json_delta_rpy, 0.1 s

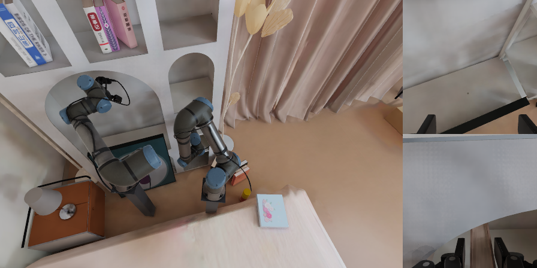R 517 -47 914, 87 35 -34, 37 -93 0, 35. L 373 375 1215, 46 1 -89, 2 -100 0, 88. Camera -476 -264 2142, 57 5 -82, 9 -100 0

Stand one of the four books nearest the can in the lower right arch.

{"right": {"position": {"x": -1.8, "y": -0.4, "z": -3.4}, "rotation": {"roll": -0.1, "pitch": 0.4, "yaw": 0.1}, "grip": 0.46}}
